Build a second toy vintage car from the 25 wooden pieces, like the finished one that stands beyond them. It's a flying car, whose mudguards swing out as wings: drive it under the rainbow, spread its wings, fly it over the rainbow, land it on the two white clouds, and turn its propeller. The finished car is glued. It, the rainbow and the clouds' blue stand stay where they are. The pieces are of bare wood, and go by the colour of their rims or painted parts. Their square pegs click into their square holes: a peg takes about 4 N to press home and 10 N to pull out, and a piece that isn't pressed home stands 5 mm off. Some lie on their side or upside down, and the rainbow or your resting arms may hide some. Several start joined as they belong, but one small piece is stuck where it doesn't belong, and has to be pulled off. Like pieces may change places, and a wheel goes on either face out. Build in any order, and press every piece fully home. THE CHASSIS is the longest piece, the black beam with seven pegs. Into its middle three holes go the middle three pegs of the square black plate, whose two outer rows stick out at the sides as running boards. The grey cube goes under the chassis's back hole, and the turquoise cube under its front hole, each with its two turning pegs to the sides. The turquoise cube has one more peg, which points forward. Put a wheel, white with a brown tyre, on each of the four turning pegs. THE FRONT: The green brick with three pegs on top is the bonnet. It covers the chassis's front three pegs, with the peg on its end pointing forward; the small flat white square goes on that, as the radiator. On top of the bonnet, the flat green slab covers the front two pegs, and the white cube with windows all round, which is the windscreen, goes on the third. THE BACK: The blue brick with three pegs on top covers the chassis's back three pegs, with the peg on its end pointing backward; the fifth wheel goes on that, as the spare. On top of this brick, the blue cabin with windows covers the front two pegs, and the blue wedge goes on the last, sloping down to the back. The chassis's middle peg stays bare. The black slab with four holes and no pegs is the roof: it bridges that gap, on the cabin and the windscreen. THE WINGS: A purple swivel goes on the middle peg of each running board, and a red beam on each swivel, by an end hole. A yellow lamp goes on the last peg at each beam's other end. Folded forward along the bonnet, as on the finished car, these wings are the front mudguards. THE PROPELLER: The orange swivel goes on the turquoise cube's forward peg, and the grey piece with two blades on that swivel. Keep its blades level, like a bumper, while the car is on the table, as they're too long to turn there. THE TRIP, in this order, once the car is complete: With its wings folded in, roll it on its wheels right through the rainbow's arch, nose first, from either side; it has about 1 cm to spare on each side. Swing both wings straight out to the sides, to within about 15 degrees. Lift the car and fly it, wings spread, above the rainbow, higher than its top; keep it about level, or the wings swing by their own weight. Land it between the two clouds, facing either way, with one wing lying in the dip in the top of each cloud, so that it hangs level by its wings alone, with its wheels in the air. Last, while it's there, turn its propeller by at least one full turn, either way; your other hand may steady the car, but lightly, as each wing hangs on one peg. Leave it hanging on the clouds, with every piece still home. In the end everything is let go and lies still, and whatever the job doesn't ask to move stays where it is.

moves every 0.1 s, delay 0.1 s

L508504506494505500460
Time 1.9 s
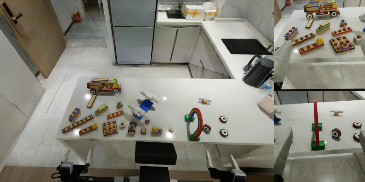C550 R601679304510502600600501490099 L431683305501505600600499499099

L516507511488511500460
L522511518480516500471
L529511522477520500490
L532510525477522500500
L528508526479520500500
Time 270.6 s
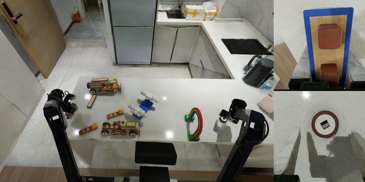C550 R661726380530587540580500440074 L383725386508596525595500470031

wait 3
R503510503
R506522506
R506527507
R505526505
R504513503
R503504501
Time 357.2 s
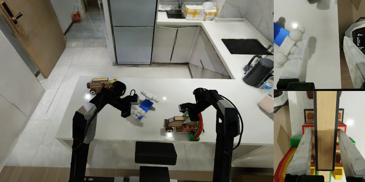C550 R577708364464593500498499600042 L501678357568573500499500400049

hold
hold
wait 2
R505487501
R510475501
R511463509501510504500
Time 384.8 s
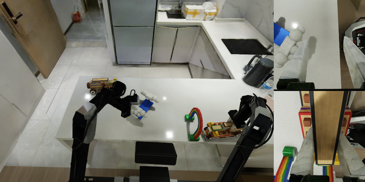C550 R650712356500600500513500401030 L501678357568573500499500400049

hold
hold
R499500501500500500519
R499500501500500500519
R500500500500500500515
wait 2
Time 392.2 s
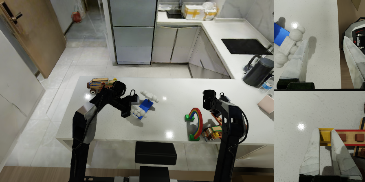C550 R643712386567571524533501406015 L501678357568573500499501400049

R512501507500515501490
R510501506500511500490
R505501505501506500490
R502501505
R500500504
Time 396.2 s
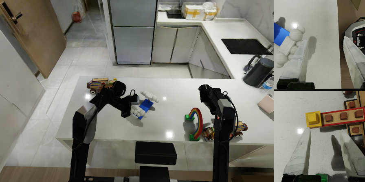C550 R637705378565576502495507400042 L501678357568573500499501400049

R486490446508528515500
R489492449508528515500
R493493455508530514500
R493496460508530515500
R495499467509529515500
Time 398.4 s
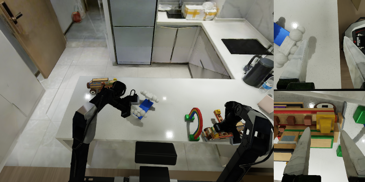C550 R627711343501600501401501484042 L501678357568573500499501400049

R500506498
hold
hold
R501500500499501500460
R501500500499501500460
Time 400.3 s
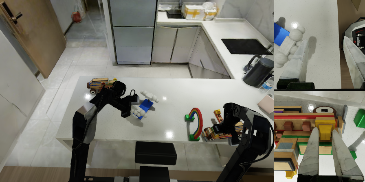C550 R627714342501600500402501481018 L501678357568573500499501400049

R510500476500471501490
R513500475500469501490
R516500477501470501490
R517500479501471501490
R519500482500471501490
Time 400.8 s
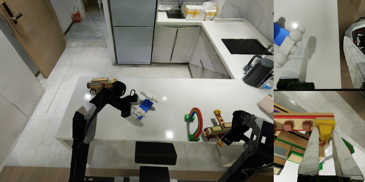C550 R632714331501600499424500435018 L501678357568573500499501400049

R521500484500471500490
R523500487500471500490
R524500489500471501490
R527500492500471501490
R530499495500471500490
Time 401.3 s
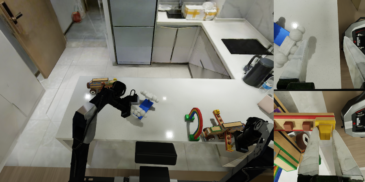C550 R644714323501600500478500402018 L501678357568573500499501400049

R527499498499475500490
R523499499499478500490
R514499499499489500490
R505500498
R502500497
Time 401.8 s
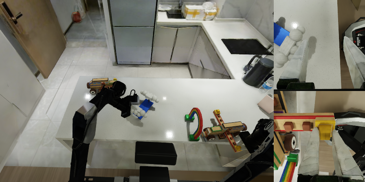C550 R654714323500600501515501401018 L501678357568573500499501400049

R501499497
R501499497
R501499497
R501500497
R501500497
R501500497
R501500497
R501500497
R501500498
hold
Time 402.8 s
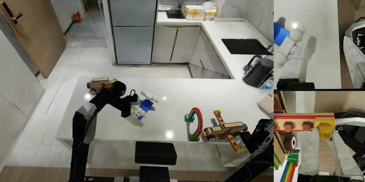C550 R654714322501600500514500401018 L501678357568573500499501400049

hold
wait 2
R499500499500500500532 L490498499
R499500500500500500532 L479496499
R499485502501500500524 L464492499
R499469504502499500506 L456491499
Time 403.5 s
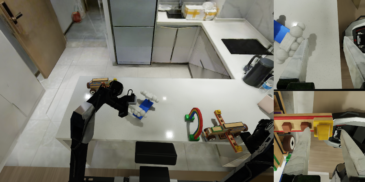C550 R654714321500600498514498401045 L495677357568573499498501400049

R498453519505499487500 L457491500
R495446532507500475500 L462491500
R485456545509496467500 L472493500
R482470549509495463500 L478494500
R478491548508495464500 L489497500
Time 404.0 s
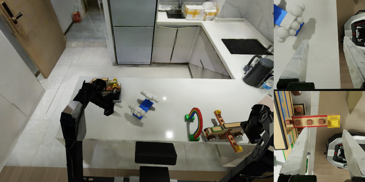C550 R655694329532595501509498400049 L478673357568574499498501400049

R476504546507495465500 L496499501
R478516540505495470500
R479524535504495476500
R484525525503497483500
R487522518502498488500
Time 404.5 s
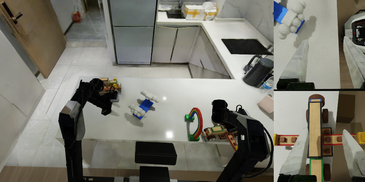C550 R649693348580559509511501401049 L475672357568574500499501400049

R492514511501498495500
R494507506
R496502504
R496501503
R496501503
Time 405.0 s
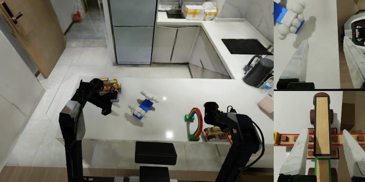C550 R647699352586549510512500401049 L476672357568573500499501400049

R496501504
R496501504
R496501504
R496501503
R496501503
R497500503
R497501502
R497501502
R497500502
R497500502
R497500502
R497500503
R497501502
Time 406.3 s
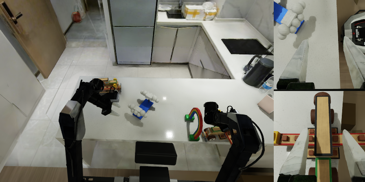C550 R647699353586550511512500401049 L476672357568573500499501400049

R498501502
R498500502
R498500502
R498501501
R498501501
R498500502
R498500502
R505509503
R512518504
R515522502500500500500
R514521500
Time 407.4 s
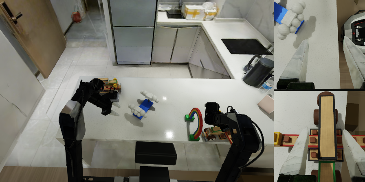C550 R649702354586549513514501401049 L476672357568573500499501400049

R508512500
R503506499
R500502500
hold
hold
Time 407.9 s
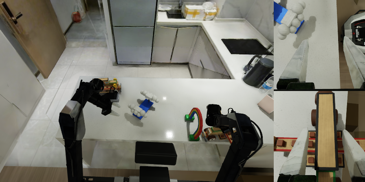C550 R652706354586549512514501401049 L476672357568573500499501400049

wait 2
R501502500500499500460
R501502500500500500460
R501502499500500500465
R500501501500500500469
R500501501500500500469
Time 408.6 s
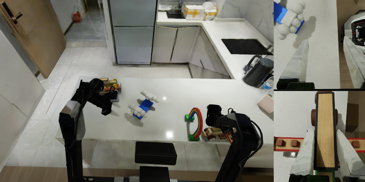C550 R652706354586549513514501401031 L476672357568573500499501400049

R500502500499500500469
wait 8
R501496502502500499490
R502491504504501498490
R502474504504501498490
R501458503504500498490
R500441503505499497490
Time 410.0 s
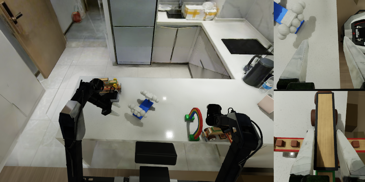C550 R652706354586549512514499401031 L476672357568573500499501400049

R500428505509498497490
R498425506509496497490
R495426505508493497490
R490429505508490497490
R487429504509488498490
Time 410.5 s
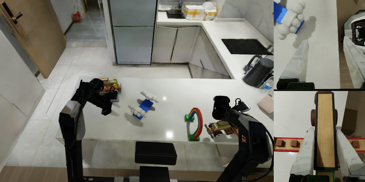C550 R650681355584550519524497403030 L476672357568573500499501400049

R481431505509483498490
R477432505510480498490
R470437506511478499490
R466442506510477499490
R461450507509476499490
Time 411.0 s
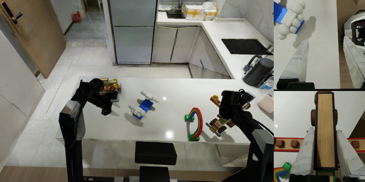C550 R638660359571551549557498418030 L476672357568573500499501400049

R457454508509477499490
R454460509510477500490
R452463510510478500490
R452467511509479500490
R451470512509479501490
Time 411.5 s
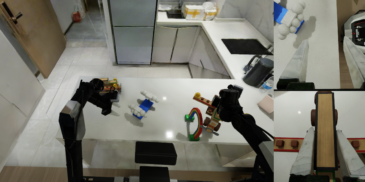C550 R615651365544551574586499449030 L476672357568573500499501400049

R451473513510480502490
R452476515509481502490
R452479516509481501490
R452481516509481501490
R452481517509481502490
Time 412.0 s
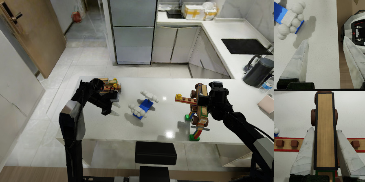C550 R593651371517550585598499481030 L476672357568573500499501400049

R452483517508482502490
R453483518508483503490
R453481518509482503490
R453481519510482503490
R454481520510483503490
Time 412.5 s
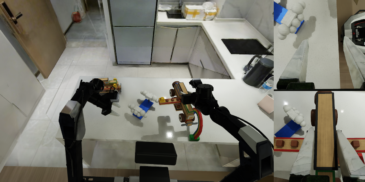C550 R569655380487551585599500515030 L476672357568573500499501400049

R453482520509483503490
R453482520509483503490
R454481520509483504490
R454481521509483504490
R454482521509483504490
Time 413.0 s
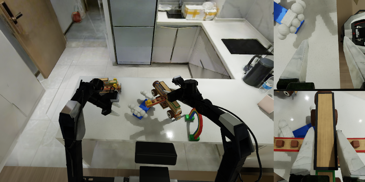C550 R546662389461551577589500546030 L476672357568573500499501400049

R454483520509484504490
R455486519508484503490
R455487519508484503490
R458491519508485504490
R460494518509486505490
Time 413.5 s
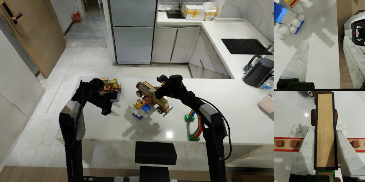C550 R522672399438550560569500572030 L476672357568573500499501400049

R468500515509489504490
R474503512508492504490
R484496508507495504490
R491487506508498505490
R496472505510499505490
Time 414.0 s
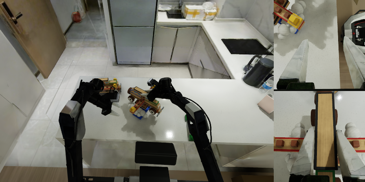C550 R511689405429551549558501582030 L476672357568573500499501400049

R497463504510499505490
R497459503509500505490
R498459504509500505490
R498460503509500505490
R498460503509500505490
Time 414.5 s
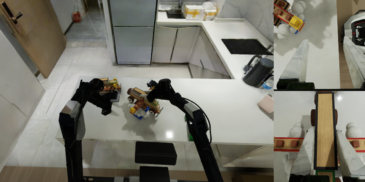C550 R510691405429551549557501582030 L476672357568573500499501400049

R498461503509500505490
R498461503509500505490
R498460503509500505490
R498460503509500505490
R498460503509500505490
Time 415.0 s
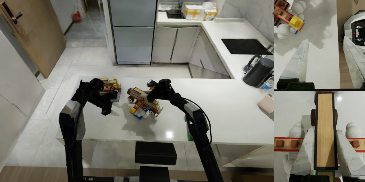C550 R510691405429550549557501582031 L476672357568573500499501400049

R498460503508500505490
R498460503508500505490
R498461504509500505490
R498462504509500504490
R498462503508500504490
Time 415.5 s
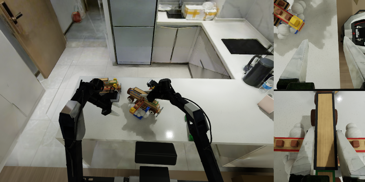C550 R510690405429550549557501582031 L476672357568573500499501400049

R498463503508500505490
R498464503508500505490
R498464503508500504490
R498463503509500504490
R498462504509500505490
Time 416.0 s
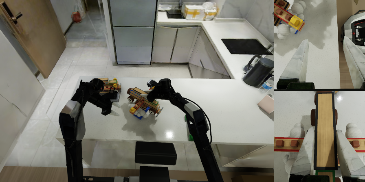C550 R510690405429550549557501582031 L476672357568573500499501400049

R498463504508500505490
R498462503508500505490
R498462503509500504490
R498463503509500504490
R498463503508500505490
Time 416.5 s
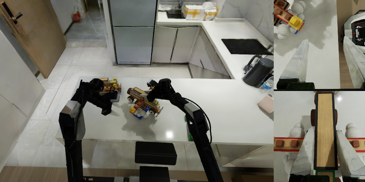C550 R510690405429550549557501582030 L476672357568573500499501400049

R498463503508500505490
R498462503509500505490
R498462504509500505490
R498462503508500504490
R498461503508500504490
